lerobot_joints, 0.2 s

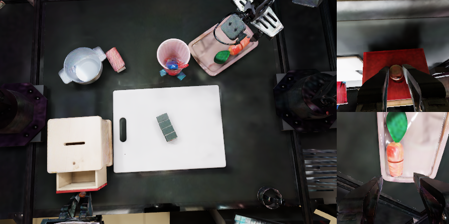R joints -44 -8 34 0 63 -81, 199 -266 109, -2 -2 -100, 80 60 -3, 47. L joints -59 32 1 17 92 25, -255 235 56, 59 3 -81, -3 100 1, 17. Camera -134 -23 712, 17 0 -99, -5 -100 -1
{"right_j1.pos": -43.9, "right_j2.pos": -8.1, "right_j3.pos": 34.5, "right_j4.pos": 0.2, "right_j5.pos": 63.4, "right_j6.pos": -81.5, "right_grip.pos": 76, "left_j1.pos": -58.8, "left_j2.pos": 32.0, "left_j3.pos": 1.0, "left_j4.pos": 17.4, "left_j5.pos": 91.7, "left_j6.pos": 25.5, "left_grip.pos": 28}

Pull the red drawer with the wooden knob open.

{"right_j1.pos": -43.9, "right_j2.pos": -8.1, "right_j3.pos": 34.5, "right_j4.pos": 0.2, "right_j5.pos": 63.4, "right_j6.pos": -81.5, "right_grip.pos": 77, "left_j1.pos": -60.1, "left_j2.pos": 34.1, "left_j3.pos": -3.3, "left_j4.pos": 16.5, "left_j5.pos": 93.2, "left_j6.pos": 25.5, "left_grip.pos": 18}
